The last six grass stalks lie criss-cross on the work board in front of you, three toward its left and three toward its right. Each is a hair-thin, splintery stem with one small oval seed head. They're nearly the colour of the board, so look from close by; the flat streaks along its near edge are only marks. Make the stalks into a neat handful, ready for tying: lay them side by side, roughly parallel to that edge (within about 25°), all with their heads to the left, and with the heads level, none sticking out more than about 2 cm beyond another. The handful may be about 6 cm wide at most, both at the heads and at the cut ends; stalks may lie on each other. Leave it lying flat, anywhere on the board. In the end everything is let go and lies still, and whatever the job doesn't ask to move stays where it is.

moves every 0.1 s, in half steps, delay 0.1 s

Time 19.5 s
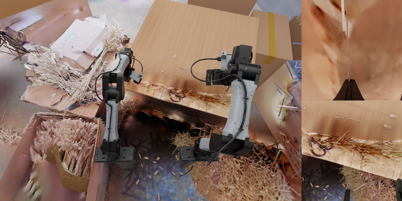C562 R580660367501587550600500499098 L466737416496600502462500407002

L489484507506502498500
L490484505506502498500
L490484503
L488484501
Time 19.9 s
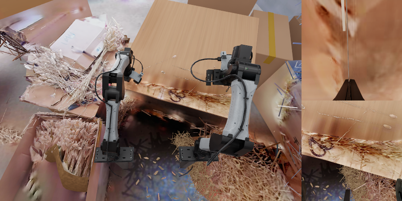C562 R580660367501587550600500499098 L466737417497600503461502408002

L488484501
L488484499
L488484501
L488484501
L488484501
L488484501
L488484501
L488484501
L488484499
L488484499
L488484499
L488484499
L488484499
L488484499
L488484499
L490484501
L492484501
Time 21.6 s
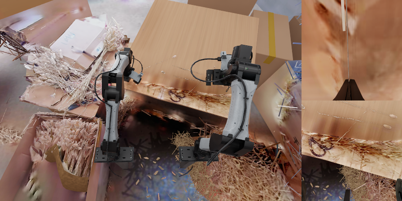C562 R580660367501587550600500499098 L465737417497600504461503408002

L498484502
L502486500
L504484500
L506484500
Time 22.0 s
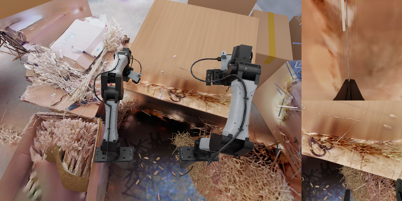C562 R580660367501587550600500499098 L464737417497600504462503408002

L504484500502502500508
L504486500502502500508
L504484500502502500506
L504484500
L504484500
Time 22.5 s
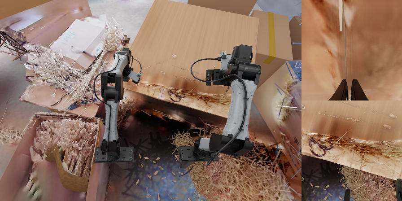C562 R580660367501587550600500499098 L464737417497600504461503408007

L504484500
L506470502504500500500
L504458502
L504428502508500501500
L506400504510500499500
L527378516519496493500
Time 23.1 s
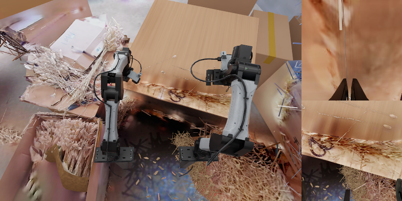C562 R580660367501587550600500499098 L464734417497600504461503408007

L550372526523494486500
L594408533526488472500
L632444539525482460500
L665474544526480450500
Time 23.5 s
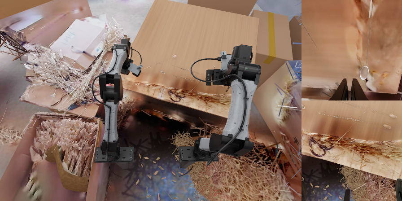C562 R580660367501587550600500499098 L470720422504599517467517407007

L679482555528480442500
L676484560528478438500
L672474570531476436500
L657478571528478440500
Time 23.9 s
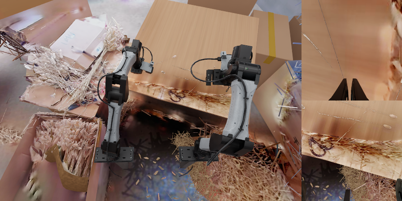C562 R580660367501587550600500499098 L493721429524593529481534408007

L648490566524480444500
L617516550515486457500
L590542538508492468500
L562556524501496480500
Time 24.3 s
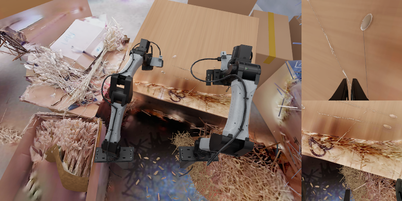C562 R580660367501587550600500499098 L510719437539582542496547412007

L547556515499498488500
L541542511499500490500
L540530507501500492500
L536524505501502492500
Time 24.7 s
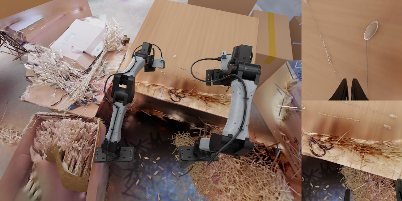C562 R580660367501587550600500499098 L512724439540581543500547412007

L534520502501502492500
L530522500498502494500
L530524498496502494500
L530522498498502494500
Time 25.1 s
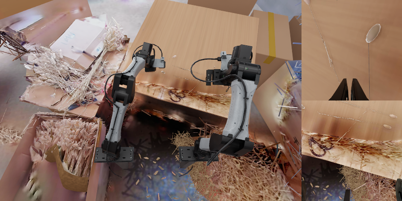C562 R580660367501587550600500499098 L512724439540581543500547412007

L530522498498502494500
L528522498498504494500
L528520498498504494500
L530518498498504494500
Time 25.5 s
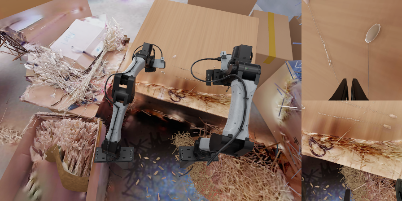C562 R580660367501587550600500499098 L512724439540580543500547412007

L530518498498504494500
L528518498498504496500
L528518498498504496500
L528518498498504496500
L528518498498504496500
L528518498498504494500
L528516500498502494500
L520508501
L514498505
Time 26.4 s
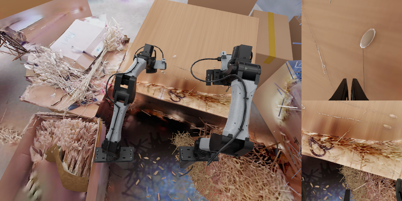C562 R580660367501587550600500499098 L515727438541581542499546411007

L510496507
L510496505
L510496505
L510496505
L510496505
L510496505
L508496505
L508498505
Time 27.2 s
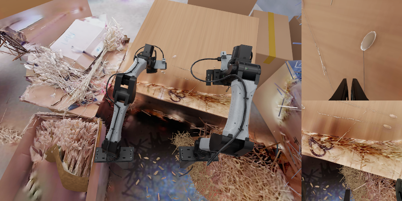C562 R580660367501587550600500499098 L515727439542580542500546411007

L506498504
L506500502
L506498504
L506498504
L508502503500500500513
L512508501500496500513
L514510501500496500508
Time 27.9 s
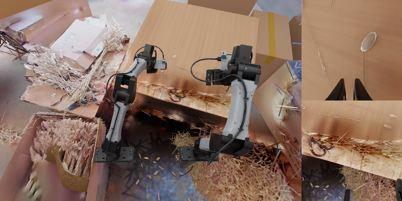C562 R580660367501587550600500499098 L515727439542580542501546411019

L512514499498496502500
L506520500498494504500
L500522502498494504500
L496522502498494504500
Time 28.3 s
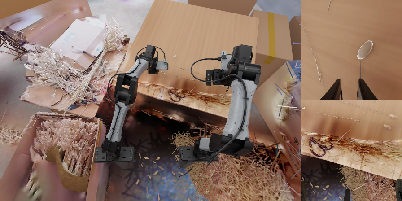C562 R580660367501587550600500499098 L518729438542581541502544410019

L494518504500496504500
L494518502
L494524500498496504500
L494532498496496506500
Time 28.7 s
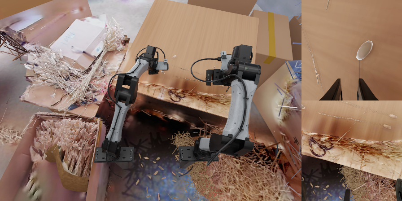C562 R580660367501587550600500499098 L518730438542581541502545411019

L492532497496496506500
L492534497496498506500
L494530498496498506500
L494526498496498506500
